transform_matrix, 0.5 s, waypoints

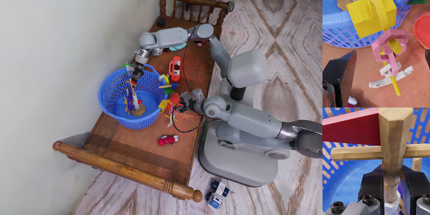R 634 54 321, 16 69 -71, 97 -23 -1, 14. L 306 127 349, 60 -31 -74, -52 -85 -6, 56. Camera 241 638 1180, 16 -49 -86, -95 -31 0
right matrix: 0.167 0.973 0.160 0.634 0.687 -0.231 0.689 0.054 0.707 -0.005 -0.707 0.321; gripper: 0.014
left matrix: 0.613 -0.518 0.597 0.306 -0.422 -0.853 -0.307 0.127 0.668 -0.064 -0.741 0.349; gripper: 0.056

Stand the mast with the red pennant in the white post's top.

right matrix: 0.168 0.973 0.160 0.634 0.689 -0.232 0.686 0.053 0.705 -0.005 -0.709 0.305; gripper: 0.000
left matrix: 0.619 -0.518 0.589 0.306 -0.422 -0.853 -0.307 0.126 0.662 -0.059 -0.747 0.349; gripper: 0.057
